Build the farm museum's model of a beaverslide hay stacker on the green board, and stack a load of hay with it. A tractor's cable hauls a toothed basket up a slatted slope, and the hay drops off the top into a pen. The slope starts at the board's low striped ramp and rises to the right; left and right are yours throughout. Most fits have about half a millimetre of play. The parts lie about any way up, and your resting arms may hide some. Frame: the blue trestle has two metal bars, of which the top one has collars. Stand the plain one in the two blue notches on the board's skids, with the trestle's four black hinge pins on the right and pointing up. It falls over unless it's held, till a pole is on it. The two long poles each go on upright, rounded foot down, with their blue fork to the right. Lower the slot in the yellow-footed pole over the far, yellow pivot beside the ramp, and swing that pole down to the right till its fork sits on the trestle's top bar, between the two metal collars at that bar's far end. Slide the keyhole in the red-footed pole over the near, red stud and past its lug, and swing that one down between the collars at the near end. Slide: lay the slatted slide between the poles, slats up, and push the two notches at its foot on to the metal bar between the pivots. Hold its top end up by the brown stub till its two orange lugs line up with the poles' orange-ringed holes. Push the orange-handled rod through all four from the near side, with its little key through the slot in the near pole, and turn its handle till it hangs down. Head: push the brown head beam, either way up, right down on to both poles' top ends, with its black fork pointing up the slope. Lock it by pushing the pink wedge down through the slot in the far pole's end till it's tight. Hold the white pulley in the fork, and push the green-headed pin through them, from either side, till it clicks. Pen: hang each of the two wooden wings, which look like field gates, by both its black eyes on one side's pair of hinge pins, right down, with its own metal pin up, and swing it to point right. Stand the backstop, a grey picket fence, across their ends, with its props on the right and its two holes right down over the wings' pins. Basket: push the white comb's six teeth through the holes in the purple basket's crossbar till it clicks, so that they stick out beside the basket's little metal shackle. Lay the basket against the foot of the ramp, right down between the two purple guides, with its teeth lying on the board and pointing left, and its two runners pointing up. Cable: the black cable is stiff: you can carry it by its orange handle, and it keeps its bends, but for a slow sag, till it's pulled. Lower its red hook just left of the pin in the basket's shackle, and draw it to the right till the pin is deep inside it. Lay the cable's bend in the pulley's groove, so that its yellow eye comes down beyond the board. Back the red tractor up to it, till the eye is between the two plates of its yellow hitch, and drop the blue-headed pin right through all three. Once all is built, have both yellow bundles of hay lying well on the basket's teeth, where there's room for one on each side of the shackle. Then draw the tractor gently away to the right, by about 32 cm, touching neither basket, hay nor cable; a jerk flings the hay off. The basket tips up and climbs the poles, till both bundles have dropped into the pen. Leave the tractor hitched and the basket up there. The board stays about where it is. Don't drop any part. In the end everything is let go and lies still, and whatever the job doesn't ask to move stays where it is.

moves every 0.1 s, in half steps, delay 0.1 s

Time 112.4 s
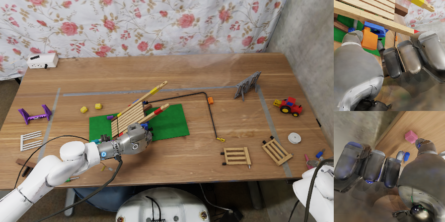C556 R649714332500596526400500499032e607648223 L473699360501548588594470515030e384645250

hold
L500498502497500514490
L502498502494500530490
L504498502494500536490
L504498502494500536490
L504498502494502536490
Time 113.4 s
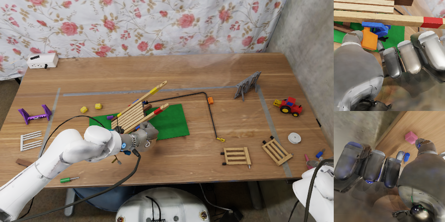C556 R649714332500597526400500499032e607648223 L474699360477550583597518516030e394648270

L506500502494500536490
L506500502494500536490e565502574
L504500502494502536490e542466589
L504502502494504538490
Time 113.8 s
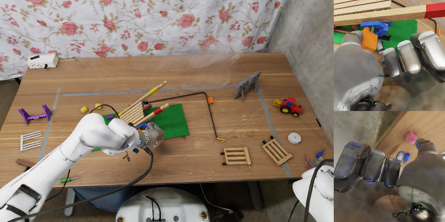C556 R649714332500597526400500499032e607648223 L474700360464547581589542515030e406648285

L504502504494504538490
L506504504494502538490
L504502504494502538490
L504502504494502538490e558442570
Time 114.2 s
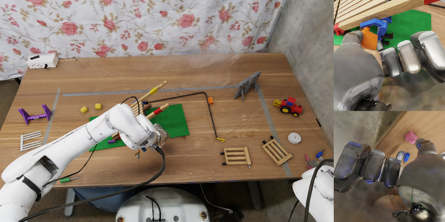C556 R649714332500597526400500499032e607648223 L474700360453540578575565512030e416639300

L504502504494502538490e560432566
L504502504496504538490
L504502504496504538490
L502502502494502538490e585418550
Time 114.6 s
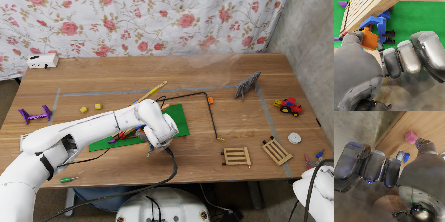C556 R649714332500597526400500499032e607648223 L475701361444531577557582509030e430627311

L500500502494502538490
L500500502494504538490
L500502502494502538490
L500502504494502538490
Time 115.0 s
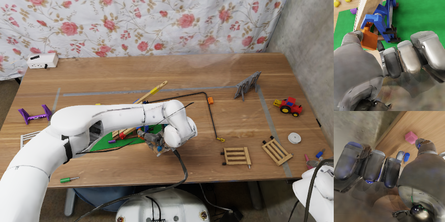C556 R649714332500597526400500499032e607648223 L475701361438519576534594504030e449617315

L500502504494502538490e628490468
L500500502497500522490e582490477
L496498502499500508490
L496500500
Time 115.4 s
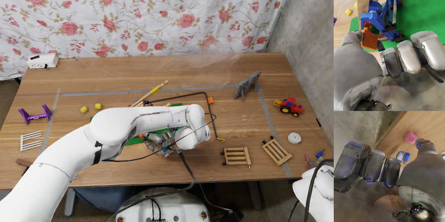C556 R649714332500597526400500499032e607648223 L476702361436512576520598502030e466616312

hold
hold
L498500500499500508490
L498500500497500514490
L498502500497500514490
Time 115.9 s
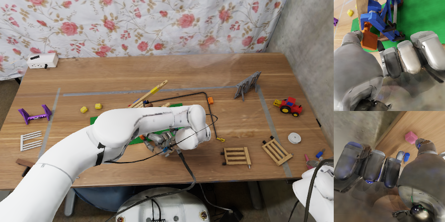C556 R649714332500597526400500499032e607648223 L476702361436510576515599500030e469616310

L494498504499500512490
L494498504502500506520
L496498502500500504520
L498500500500498502517
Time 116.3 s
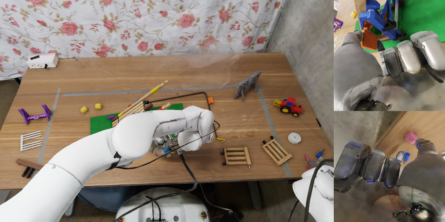C556 R649714332500597526400500499032e607648223 L475701361436506576511599501043e477614307

L502502496
L504504494
L504504496
hold
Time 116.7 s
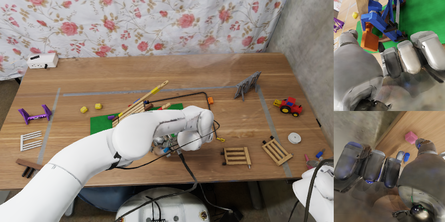C556 R649714332500597526400500499032e607648223 L475702361435506576511599501045e477614307

hold
hold
L509498491
L517498481
L530502464496500498500
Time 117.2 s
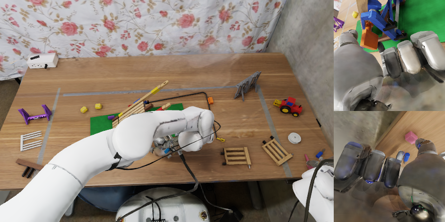C556 R649714332500597526400500499032e607648223 L476701359435506576510599501045e477615307

L539504450494500496500
L530520440481498483500
L514534435468496470500
L499516458473486454500
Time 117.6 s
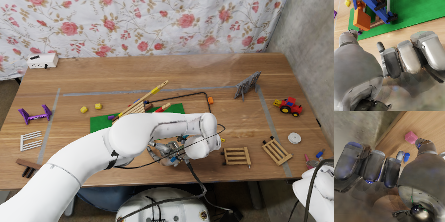C556 R649714332500597526400500499032e607648223 L481706348435523572521597488045e468613310

L502498476479480447500
L490476497488476443500e345436548
L484468503490472443500e338440526
L455458513495468450500
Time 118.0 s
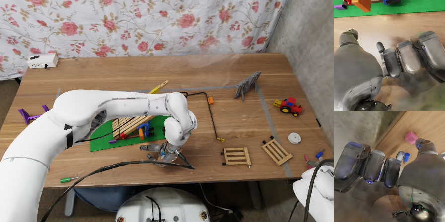C556 R649714332500597526400500499032e607648223 L478704345438555556558580485045e439605318

L439460512495464452500
L430468499489460453500
L426474491487458455500
L431488480483458459496
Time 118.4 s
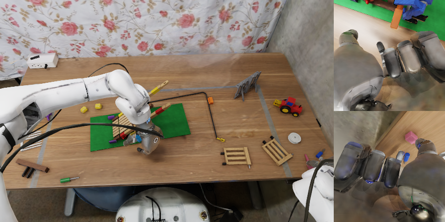C556 R649714332500597526400500499032e607648223 L463698346447577535583556501045e407602312

L438494470478458461500
L446500468478460461500
L450504471478458461500
L454506475478456463500
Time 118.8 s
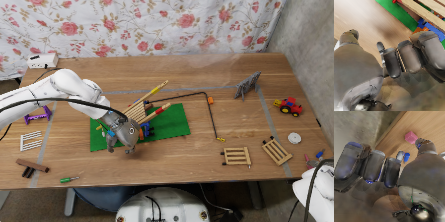C556 R649714332500597526400500499032e607648223 L452698340466594508593532520043e388605297

L453508479480454463500
L445512484484452463500
L435518490486450465500
L411528486490448471500
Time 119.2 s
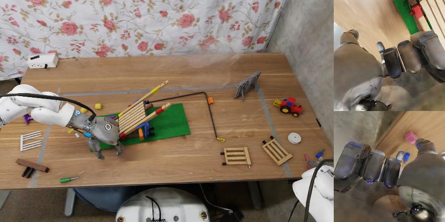C556 R649714332500597526400500499032e607648223 L442699336493599490587511548043e378608282

L393534483492446473500
L376542470495450484500
L368544463496454494500
L366540459500460504500
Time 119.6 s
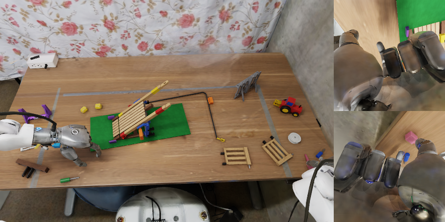C556 R649714332500597526400500499032e607648223 L419706332511599488566502575043e372608267

L366538461501462508500
L365534487501466510500
L416522501501482508500
L468506504502494504500
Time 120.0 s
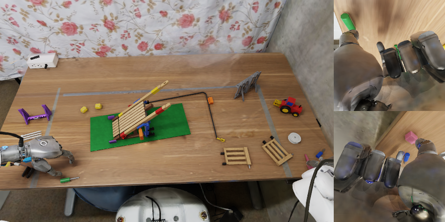C556 R649714332500597526400500499032e607648223 L396712329507599491549504587043e369606258

hold
hold
hold
Le501514492
Le503528484
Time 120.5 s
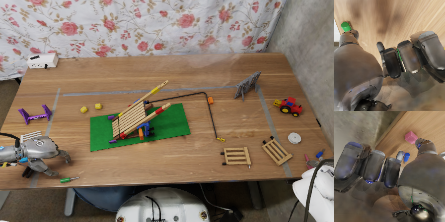C556 R649714332500597526400500499032e607648223 L396712329507599491549504587043e369607257

Le505540480
L500498504e510552477
Le514570467
L497504488e521588461
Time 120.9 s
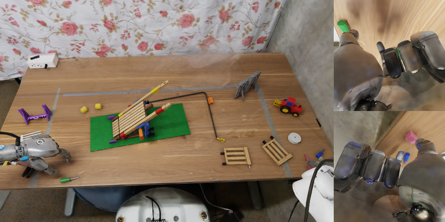C556 R649714332500597526400500499032e607648223 L396711331507599492550503587043e370611256

L493504486e519580461
L489502483e514568463
L481502479498494498500e512554463
L479502477496492500500e508542464
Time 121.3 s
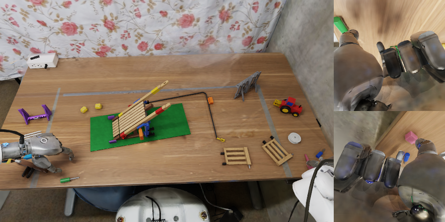C556 R649714332500597526400500499032e607648223 L398711332507599492552503585043e371617255

L477502477496492500500
L481502479498494500500
L487502481e503514482
L491504483e503516486
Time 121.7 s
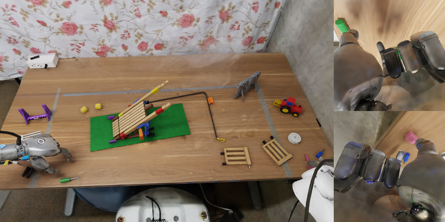C556 R649714332500597526400500499032e607648223 L397711331507599492550503587043e372620253

L491504483
L489504483
L491504481
L493504486
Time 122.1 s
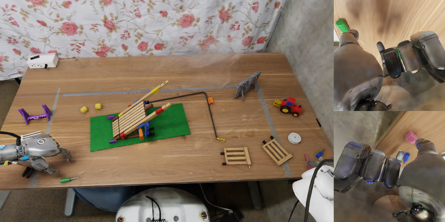C556 R649714332500597526400500499032e607648223 L396711330507599492549503587043e372621252

L497502492
L498502494
L500502496
hold
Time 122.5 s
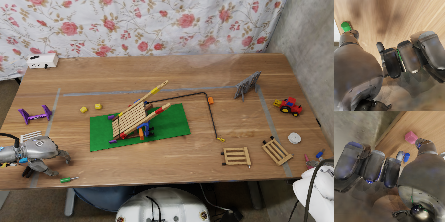C556 R649714332500597526400500499032e607648223 L396712329507599491549504587043e372620251

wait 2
L478502503502494504500
L456502503505488508500
L420502505509480515500
L399504506511476519500
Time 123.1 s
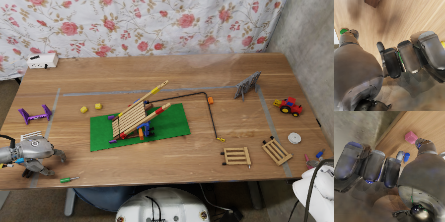C556 R649714332500597526400500499032e607648223 L387712330503600496541503591043e371618248

L404508504511478519500e496484462
L420508499509482515500e500504464
L442502502507484508500
L455494509505490508500
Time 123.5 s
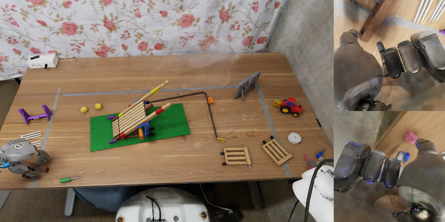C556 R649714332500597526400500499032e607648223 L371713331492600502528501596043e370615242

L480498503504496504500
L490498501e503514490
Le503516492
L500496504
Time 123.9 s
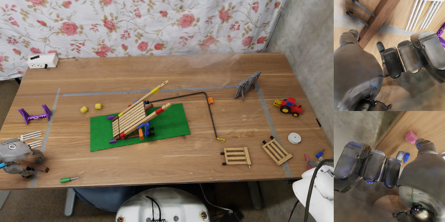C556 R649714332500597526400500499032e607648223 L369714331491600502527500596043e371615240

L498494506
hold
hold
hold
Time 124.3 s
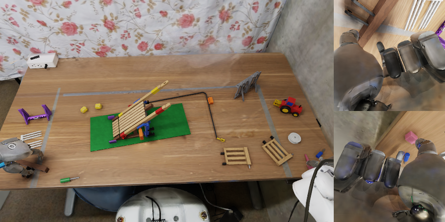C556 R649714332500597526400500499032e607649224 L368713331490599503527499596043e371616240

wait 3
R498514502500502500495 L500514500500500500488
R496522502500502500495 L500524500500500498488
R492528499500504500500 L502526500500500498495
R494524500 L500520500e510540499
R494518500 L500512500e510540495
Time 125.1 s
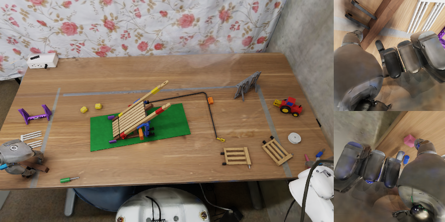C556 R648717332501596526400501501029e605651225 L369718330490599502528500596030e372620241

R498516500 L499502508
R498516502 L495498514
R498514500e484516503 L496504504
R498514500500502502494e482516503 L498508502500500500494
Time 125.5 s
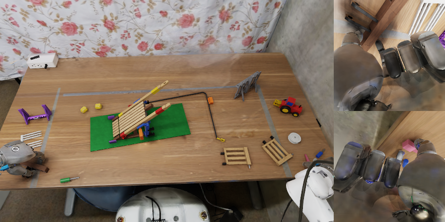C556 R648719333502596526400502501029e604652225 L368719331491600503527499596030e373624240

R494520500500502504494 L498510502500500500494e508524503
R496514500500502502475 L500508500500500498474e508522501
R498506500500500500478 L500498506502498498477
R498504500500500500491 L496494506502498500487
